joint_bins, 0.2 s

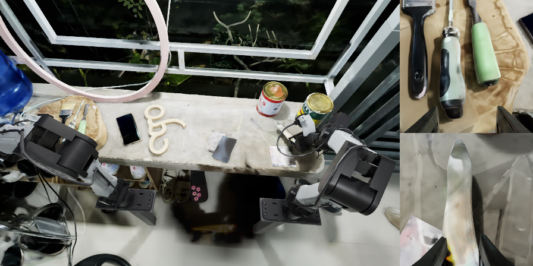R joints -26 78 35 -27 -33 -49, 275 -332 64, 50 36 -79, 51 -86 -6, 27. L joints 77 88 61 -56 39 70, 167 553 136, 64 -4 -76, 4 -100 8, 47. Camera -182 16 845, 50 3 -86, 7 -100 0

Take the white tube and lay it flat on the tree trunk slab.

161 121 132 124 132 138 36 113 115 131 94 132 154 124
